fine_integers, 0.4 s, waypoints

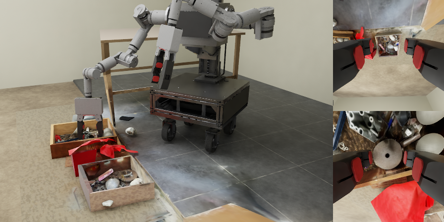R 509 -574 56, 9 5 -99, -50 87 0, 106. L 596 30 545, 20 -14 -97, 63 78 2, 106. Base. Camera 1879 840 949, -81 -48 -34, -51 86 0
50898,-57427,5558,-7800,29379,422,10600,59578,2955,54506,9755,27379,-958,10600,0,0,0

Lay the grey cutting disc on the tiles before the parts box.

50859,-57401,5037,-7798,29388,432,10595,59579,2951,54509,9753,27380,-952,10599,0,0,1
